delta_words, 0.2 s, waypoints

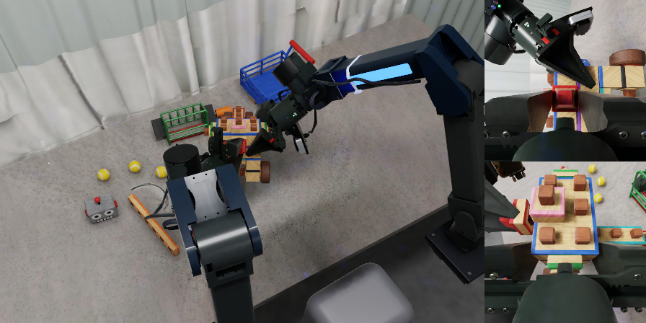R 12 835 660, -71 66 -23, -1 32 95, 63. L -10 788 611, 50 27 82, -1 95 -31, 30. Camera 1037, 0 81 59, 100 1 0

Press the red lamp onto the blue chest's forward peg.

R right 0 tipaway 0 close 41 L left 1 down 1 away 3 tipaway 0 close 30
